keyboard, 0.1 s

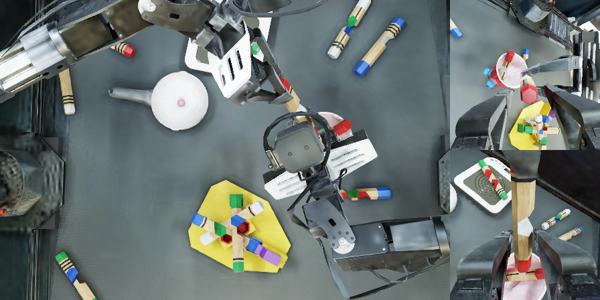R 81 640 93, -17 56 81, 87 -30 39, 22. L 46 584 130, 74 62 -28, 17 -56 -81, 35. Camera 863, -5 100 7, 100 6 0

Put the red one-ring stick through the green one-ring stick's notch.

R> x22 L> r1 s1
